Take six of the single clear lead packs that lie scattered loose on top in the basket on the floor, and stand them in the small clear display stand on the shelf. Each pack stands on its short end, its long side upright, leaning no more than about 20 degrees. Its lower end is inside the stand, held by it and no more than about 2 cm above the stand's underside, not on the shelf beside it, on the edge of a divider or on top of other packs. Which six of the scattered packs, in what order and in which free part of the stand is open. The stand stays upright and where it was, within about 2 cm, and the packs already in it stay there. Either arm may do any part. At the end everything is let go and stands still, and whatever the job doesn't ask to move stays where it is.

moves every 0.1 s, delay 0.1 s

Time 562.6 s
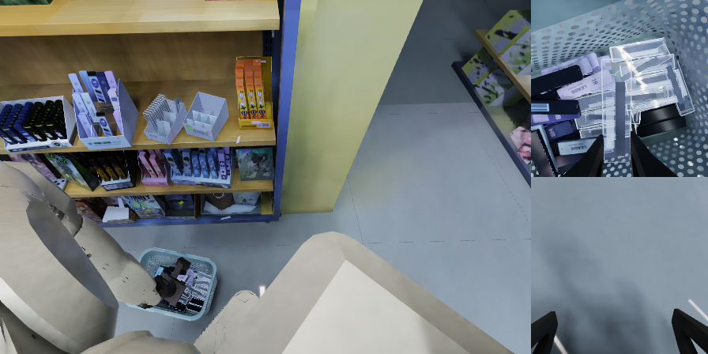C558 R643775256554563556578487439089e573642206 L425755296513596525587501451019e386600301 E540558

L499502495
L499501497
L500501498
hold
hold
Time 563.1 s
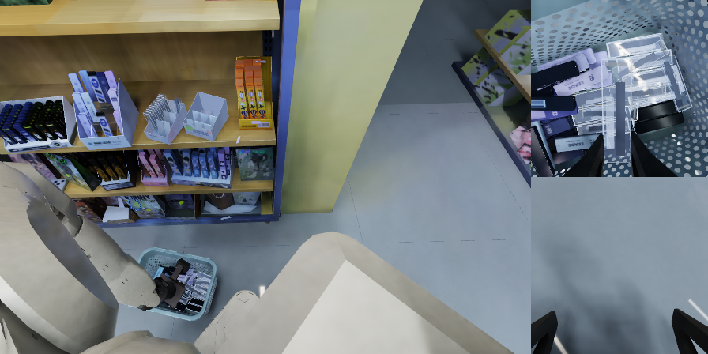C558 R643775256554563556578487439089e573642206 L425755294514596524587500450019e386599302 E540558

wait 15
L500481500499509501490
L500460500498517502490
L497452507497519503490
L493455520498518504490
L498462522497518505490
L500467519496518506490
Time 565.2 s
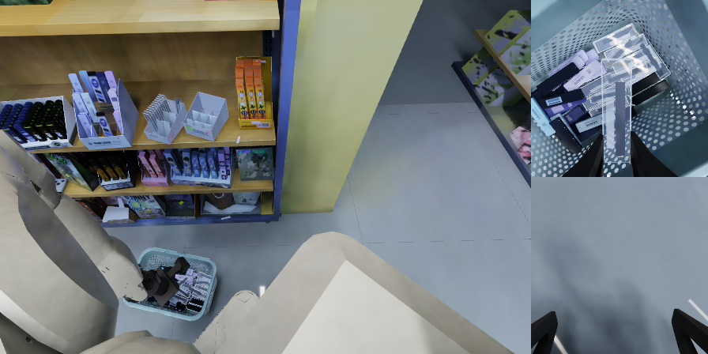C558 R643775256554563556578487439089e573642206 L424737293515598514568500427019e381584309 E540558

L500471518496517506490
L501472518497517506490
L500473519497518507490
L499472520497518507490
L499472521498517508490
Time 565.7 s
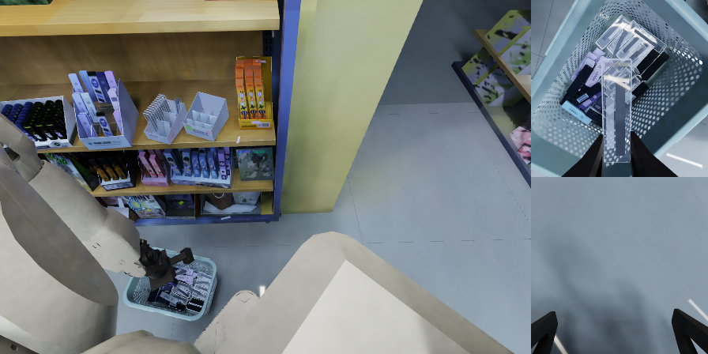C558 R643775256554563556578487439089e573642206 L424724298507600503544500410019e380570315 E540558

L500472520499517508490
L502473520499517507490
L501473519499517507490
L500472520500517508490
L500472519501517508490
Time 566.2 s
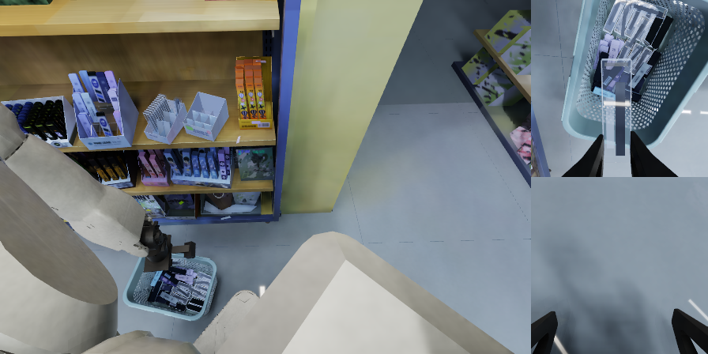C558 R643775256554563556578487439089e573642206 L423709306491600499509500400019e378558318 E540558

L500472518501518508490
L500472517501518508490
L499472518502517508490
L500473519503517508490
L500473517504517507490
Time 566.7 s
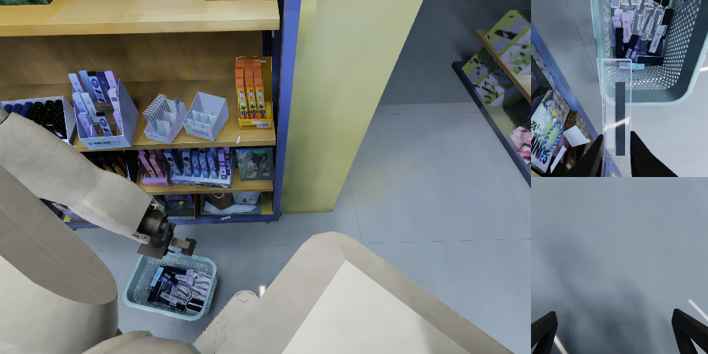C558 R643775256554563556578487439089e573642206 L423695314477597506476500403019e378549318 E540558

L500472516504517507490
L498472515504517508490
L497473516504517508490
L496473514504517507490
L496473514505517507490e505477505
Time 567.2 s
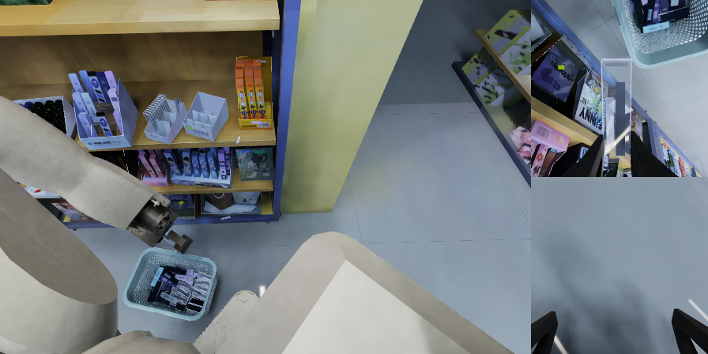C558 R643775256554563556578487439089e573642206 L423681323469593522446502416019e377541318 E540558

L495472513505517507490e504476503
L494471513506520509490e500477497
L494470512506518507490
L500469519508518506490
L503469520509520504490e502474496
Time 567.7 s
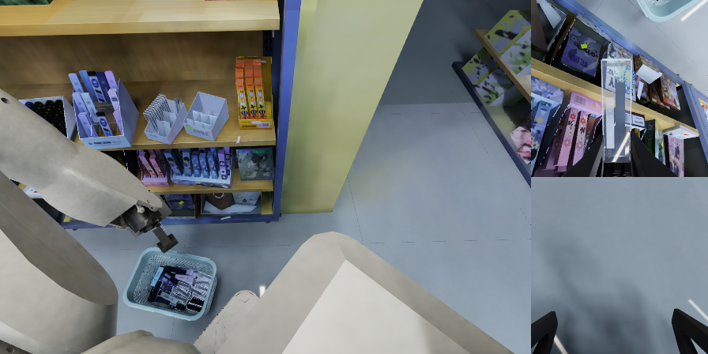C558 R643775256554563556578487439089e573642206 L422667329469586541422502438019e378530318 E540558

L495473513507517505490
L496473514507516505490
L499471517508517504490
L496472513508517504490
L496472514508518503490e502470488
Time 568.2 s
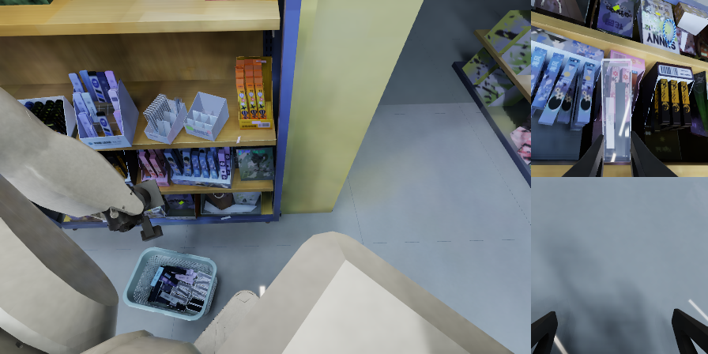C558 R643775256554563556578487439089e573642206 L422652338481576562406503467019e380516316 E540558

L496473514508518503490e499471483
L499470519509518501490
L503467522511518500490
L497469518510517501490
L495472515508517501490e497473475
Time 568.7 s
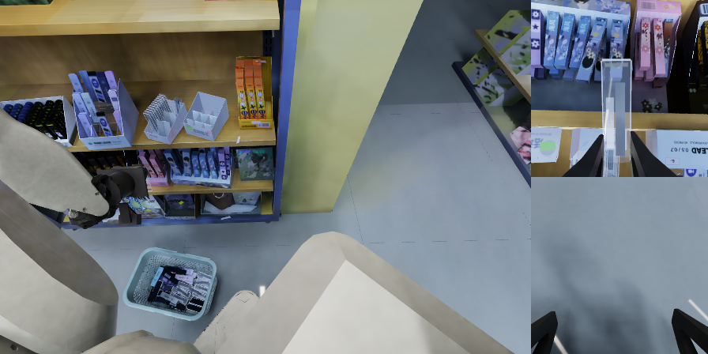C558 R643775256554563556578487439089e573642206 L423638345502566575400504500019e382501310 E540558

L495471517509517500490e493476468
L504462528512518498490e491476463
L508455535514518497490e494476463
L509452540514515497490
L511453541514513496490
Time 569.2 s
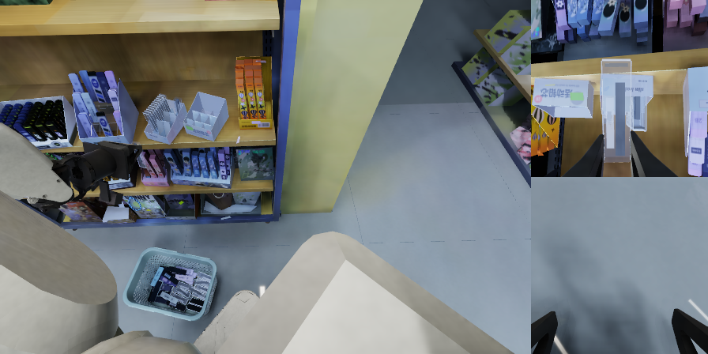C558 R643775256554563556578487439089e573642206 L424624352525554580404503528019e381490299 E540558

L506471526509507497490e492496477
L500490511503501499490e492502485
L500499502
L502500501
hold
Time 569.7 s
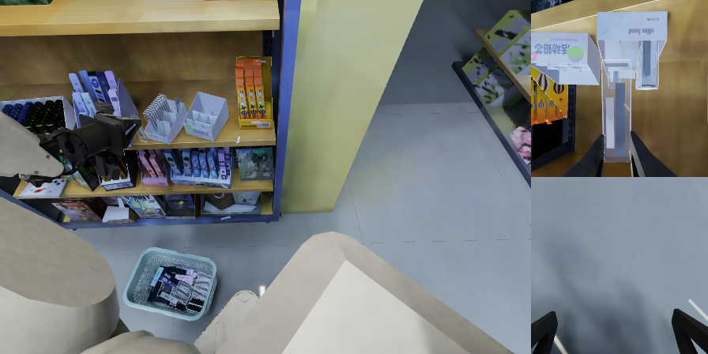C558 R643775256554563556578487439089e573642206 L426612362536544582408503539019e379487291 E540558

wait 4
L506500511501499501490
L511500522
L514500527501499500490e486520496
L511501527500497500490e484523494
L513498531501497500490e485523497
L516496532
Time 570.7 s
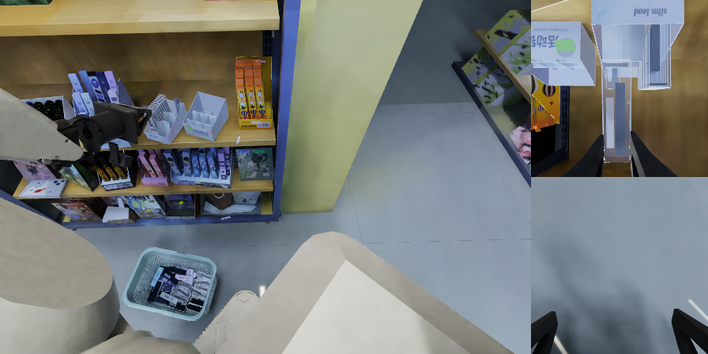C558 R643775256554563556578487439089e573642206 L431612373533545583407501536019e376492291 E540558

L511500530501498500490
L508502529
L506503517
L504502515
L503502516500499500490
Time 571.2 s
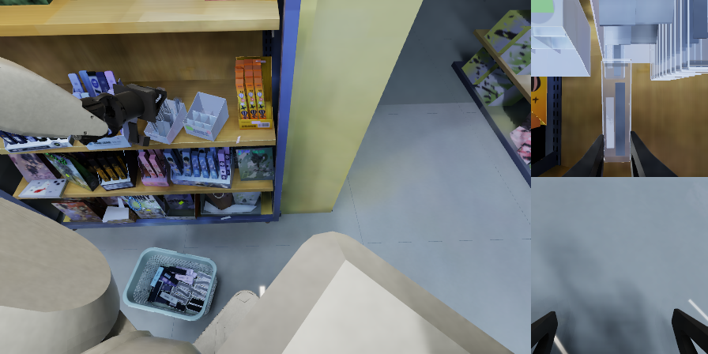C558 R643775256554563556578487439089e573642206 L437610385532543584406501535019e374498295 E540558

L504500519
L505501512
L502507506
L501509504500499500490
L502510504
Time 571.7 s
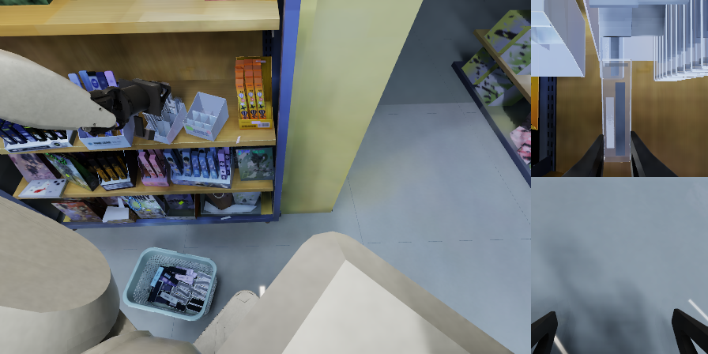C558 R643775256554563556578487439089e573642206 L438611391530544585406501533019e373502297 E540558

L503509503
L502509503
L501509503
L501508502
L500504501
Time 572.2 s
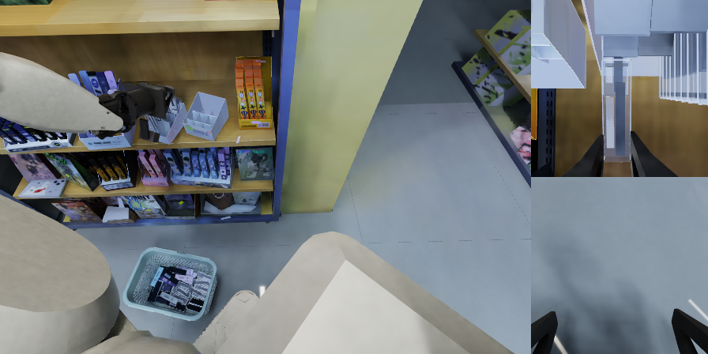C558 R643775256554563556578487439089e573642206 L440615392530544585406501533019e373505300 E540558

L499502501
L498501501
L499501501
L499501501
L499501501
L499502501
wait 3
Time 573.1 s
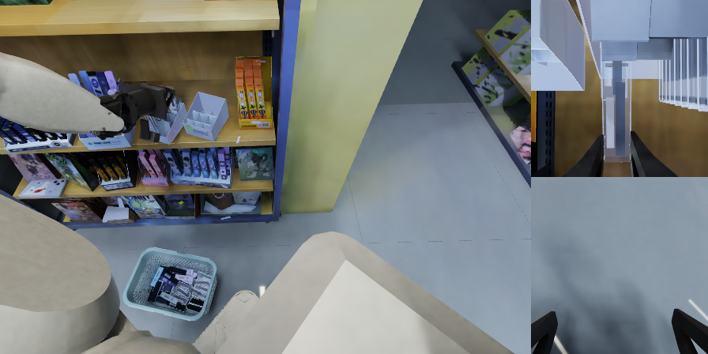C558 R643775256554563556578487439089e573642206 L439615392530544585406501533019e373506300 E540558

hold
L500504499
L500507499
L500509499
L501509499
L501510498
L500509498
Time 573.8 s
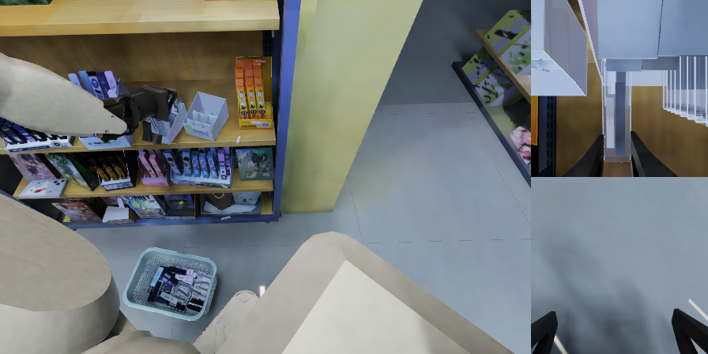C558 R643775256554563556578487439089e573642206 L440617392530543585406501533019e373507301 E540558

L500509498
L500506499
L500504499
L499503499
L499503499
